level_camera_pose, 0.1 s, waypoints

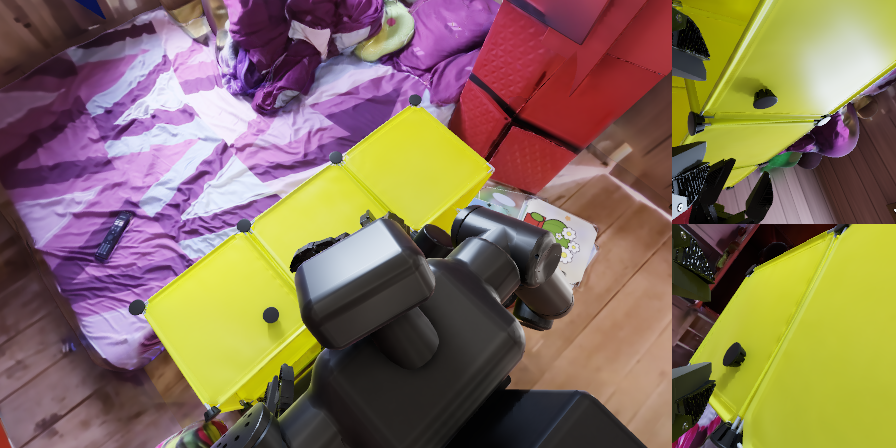R -80 881 230, -78 56 -27, 60 54 -59, 56. L -122 902 29, -1 37 93, 40 -85 34, 55. Camera 963, 0 92 39, 100 0 0
R480720307422556473560554441056 L470725257499537593540415534055

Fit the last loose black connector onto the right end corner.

R471721301433562459570533437056 L470726257498537593540415534056
